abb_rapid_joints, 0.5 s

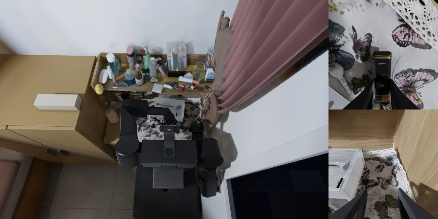R joints 23 9 11 -129 2 -20 37, 318 -212 143, 93 -9 -36, -10 -100 0, 43. L joints 65 -11 -102 88 35 -53 -48, 300 -31 28, -8 -14 -99, -61 79 -6, 22. Camera -193 27 1303, 46 0 -89, 2 -100 1
T_ROB_R: MoveAbsJ [22.6,8.9,11.2,-129.0,2.0,-19.9,37.3], vmax, fine, tool0;
T_ROB_R: g_MoveTo 43.3;
T_ROB_L: MoveAbsJ [64.8,-11.0,-102.0,88.3,34.7,-53.4,-47.9], vmax, fine, tool0;
T_ROB_L: g_MoveTo 21.9;

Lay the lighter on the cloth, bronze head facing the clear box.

T_ROB_R: g_MoveTo 44.2;
T_ROB_L: MoveAbsJ [68.6,-6.8,-103.3,89.1,16.4,-65.9,-31.1], vmax, fine, tool0;
T_ROB_L: g_MoveTo 10.5;
